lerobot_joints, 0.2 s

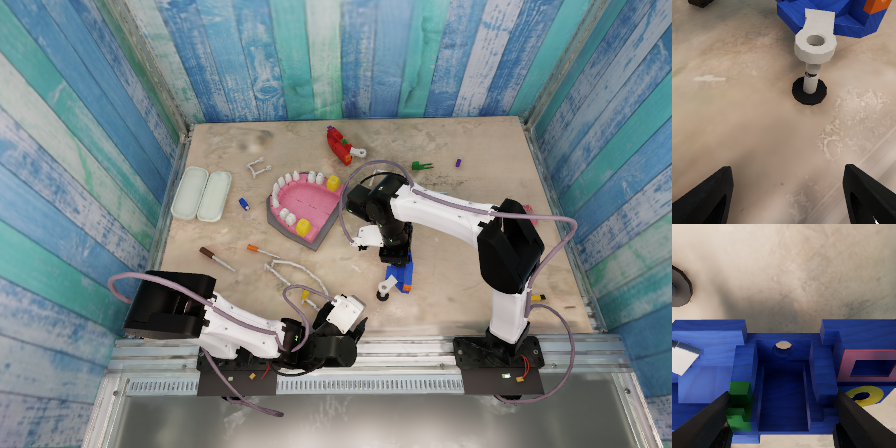R joints 50 110 87 -79 8 -29, 220 -86 85, -4 -26 -97, 98 -19 1, 50. L joints -98 75 17 9 -45 -40, 86 33 44, 64 -54 -55, -64 -77 1, 60. Camera -176 59 924, 50 1 -86, -1 -100 -2
{"right_j1.pos": 49.7, "right_j2.pos": 110.4, "right_j3.pos": 87.0, "right_j4.pos": -79.0, "right_j5.pos": 8.3, "right_j6.pos": -28.7, "right_grip.pos": 55, "left_j1.pos": -97.9, "left_j2.pos": 75.4, "left_j3.pos": 16.9, "left_j4.pos": 8.6, "left_j5.pos": -44.5, "left_j6.pos": -40.4, "left_grip.pos": 67}

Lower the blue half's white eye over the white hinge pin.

{"right_j1.pos": 49.6, "right_j2.pos": 110.3, "right_j3.pos": 86.8, "right_j4.pos": -79.0, "right_j5.pos": 8.1, "right_j6.pos": -28.6, "right_grip.pos": 10, "left_j1.pos": -97.9, "left_j2.pos": 75.4, "left_j3.pos": 16.9, "left_j4.pos": 8.6, "left_j5.pos": -44.5, "left_j6.pos": -40.4, "left_grip.pos": 66}
